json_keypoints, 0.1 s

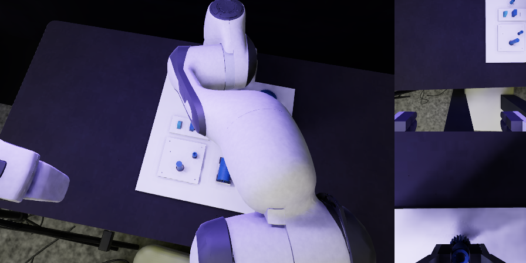R 735 -12 46, 0 0 -100, 1 -100 0, 14. L 326 253 314, -1 -1 -100, 1 -100 1, 78. Camera 305 -50 807, 33 7 -94, 22 -98 0
{"right": {"points": [735.3, -11.7, 166.0, 735.1, 5.5, 46.0, 735.6, -28.9, 46.0]}, "left": {"points": [327.2, 254.3, 433.5, 326.0, 204.0, 314.1, 325.3, 301.9, 313.0]}}

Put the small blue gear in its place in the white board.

{"right": {"points": [736.7, -11.0, 165.0, 736.9, -1.0, 45.0, 737.2, -21.0, 45.0]}, "left": {"points": [327.2, 254.3, 433.5, 326.0, 204.0, 314.1, 325.3, 302.0, 313.0]}}
